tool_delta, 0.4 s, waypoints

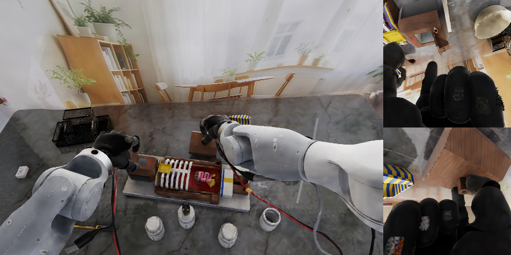R 32 648 525, -59 80 5, -15 -4 -99, 12, tips -6 -138 213, 3 -150 192, -6 -114 116, 1 -118 100, 4 -112 83. L -179 550 365, 41 91 8, -19 0 98, 43, tips -25 141 199, -14 188 192, -14 134 98, -5 130 90, 3 129 80. Camera 711, -1 75 66, 100 2 0

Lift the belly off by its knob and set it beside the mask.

R509499508498505502488t499499500i500500500m500500500l500500500 L500500500500500500499t500500500i500500500
